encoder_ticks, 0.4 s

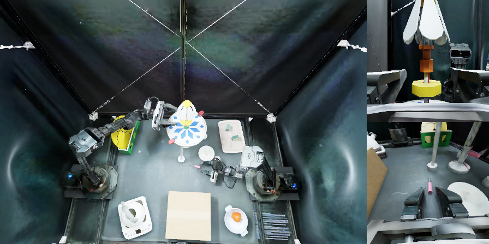R joints -14 28 68 1 -79 0, 89 -110 22, 24 92 -30, 97 -25 1, 25. L joints 52 13 17 -121 77 128, 263 26 337, -18 -93 31, -98 19 1, 66. Camera -204 -2 1250, 43 0 -90, 1 -100 1
1889,2369,2816,2062,1147,2048,25,2640,2193,2247,675,2920,3502,66

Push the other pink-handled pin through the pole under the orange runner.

1889,2408,2801,2062,1123,2050,25,2640,2193,2247,675,2920,3502,67
